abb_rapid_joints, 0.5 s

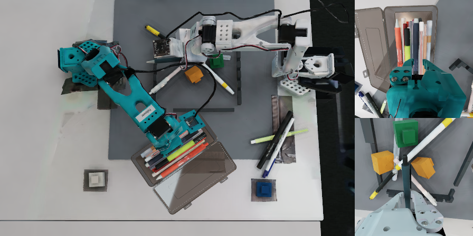R joints 3 4 6 60 101, -6 23 74, 0 34 -94, -99 -13 -5, 9. L joints 52 32 -33 86 -4, -195 38 62, -8 -3 -100, 78 61 -8, 15. Camera -255 -14 863, 15 5 -99, 6 -100 -4
T_ROB_R: MoveAbsJ [3.3,4.0,6.3,60.2,100.9], vmax, fine, tool0;
T_ROB_R: g_MoveTo 9.5;
T_ROB_L: MoveAbsJ [52.0,31.8,-33.2,85.9,-4.3], vmax, fine, tool0;
T_ROB_L: g_MoveTo 14.8;

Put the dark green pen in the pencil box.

T_ROB_R: g_MoveTo 0.0;
T_ROB_L: MoveAbsJ [52.2,30.2,-35.0,87.5,-4.1], vmax, fine, tool0;
T_ROB_L: g_MoveTo 14.3;
